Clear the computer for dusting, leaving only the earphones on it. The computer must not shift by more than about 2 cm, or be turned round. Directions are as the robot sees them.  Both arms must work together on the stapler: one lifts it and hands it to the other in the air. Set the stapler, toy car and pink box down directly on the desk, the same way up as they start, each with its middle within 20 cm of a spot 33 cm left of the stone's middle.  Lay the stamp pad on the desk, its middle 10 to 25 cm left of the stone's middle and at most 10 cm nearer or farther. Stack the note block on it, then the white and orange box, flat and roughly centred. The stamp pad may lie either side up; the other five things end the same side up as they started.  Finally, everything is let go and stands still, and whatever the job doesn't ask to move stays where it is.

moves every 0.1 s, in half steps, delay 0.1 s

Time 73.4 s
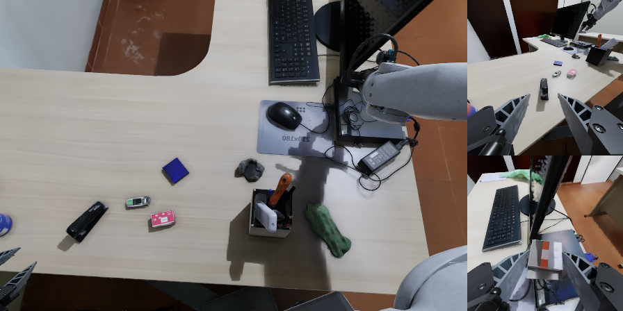C566 R582668379519575564596499473052e603564295 L392675273548548573583500445049e412613176

R487486502
R500498500
hold
hold
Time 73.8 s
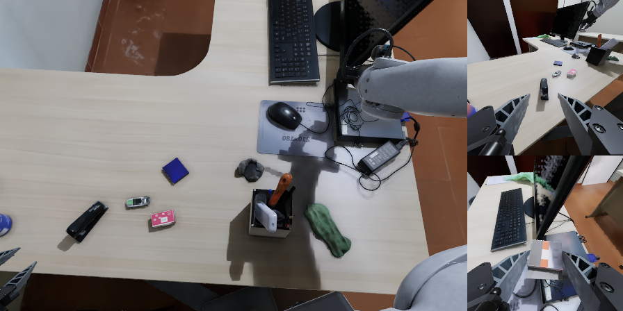C566 R579665379518574565596500474052e602562295 L392675273548548573583500445049e412613176

hold
R491500504501496498490e495500504
R465500515502486492490e475500521
R419502529504472484490e445502543
R363516531505458478490e414510563
R305540517502448479490e389528572
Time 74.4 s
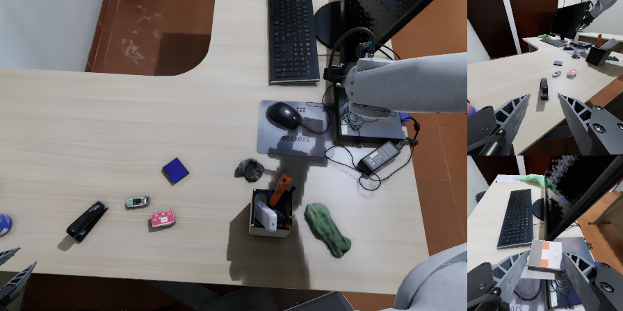C566 R568666383515571568599492487052e595563301 L392675273548548573583500445049e412613176

R252568481500440484490e370552574
R214594434496434491490e358576563
R318568442495460497490e411552534
R313572409492462502490e409564522
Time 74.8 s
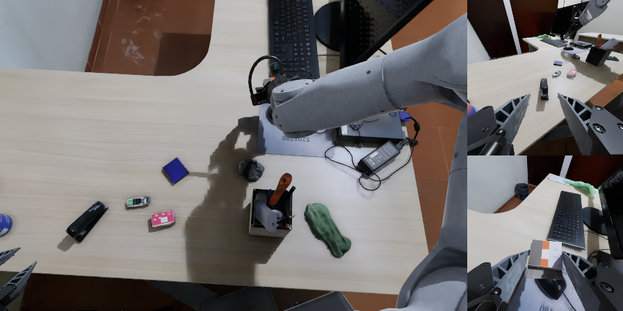C566 R517679377491571570594484528052e570574313 L392675273548548573583500445049e412613176

R260580368492454507490e388588515
R317562384491466509490e417566508
R343554374488472510490e428564496
R328546354488470514490e421574487
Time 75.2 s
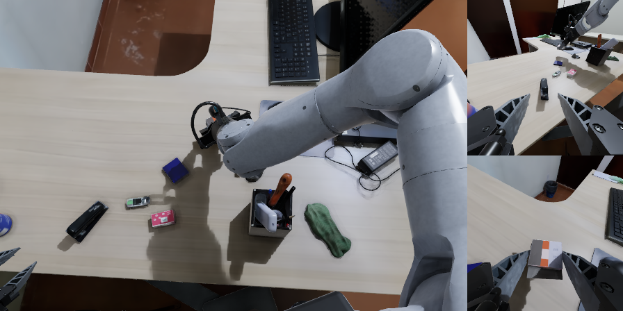C566 R485690359474573563587489548052e555586315 L392675273548548573583500445049e412613176

R323542334484468517490e420572480
R396526393490482510490e449548484
R458510455495494504490e480520491
R490500490
